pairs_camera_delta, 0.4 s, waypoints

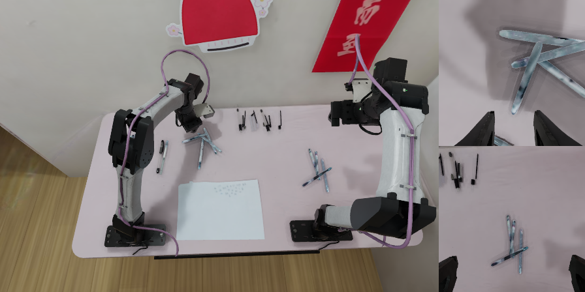R 380 -85 767, 1 5 100, 100 -1 -1, 90. L -109 -73 1012, 5 40 91, 52 77 -37, 31. Camera 934, -1 -48 -88

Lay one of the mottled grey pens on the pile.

L: position x=+5 y=+15 z=+25 rotation rx=-5.6 ry=+4.3 rz=+14.8 grip=-1
